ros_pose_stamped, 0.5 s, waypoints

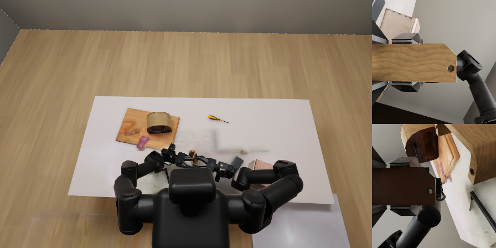R 264 -35 206, 33 93 -17, -88 37 31, 48. L 256 -26 171, -33 -93 16, -88 37 31, 48. Camera 6 3 1375, 40 2 -92, 1 -100 -2
right_pose: {position: {x: 0.2641, y: -0.0353, z: 0.2061}, orientation: {x: -0.336, y: 0.688, z: 0.451, w: 0.460}}
right_gripper: {position: 0.0479}
left_pose: {position: {x: 0.2558, y: -0.0256, z: 0.1707}, orientation: {x: 0.451, y: -0.463, z: 0.337, w: 0.684}}
left_gripper: {position: 0.0479}

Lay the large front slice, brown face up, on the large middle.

right_pose: {position: {x: 0.2643, y: -0.0355, z: 0.2074}, orientation: {x: -0.335, y: 0.687, z: 0.452, w: 0.460}}
right_gripper: {position: 0.0343}
left_pose: {position: {x: 0.2559, y: -0.0252, z: 0.1706}, orientation: {x: 0.450, y: -0.466, z: 0.339, w: 0.682}}
left_gripper: {position: 0.0638}
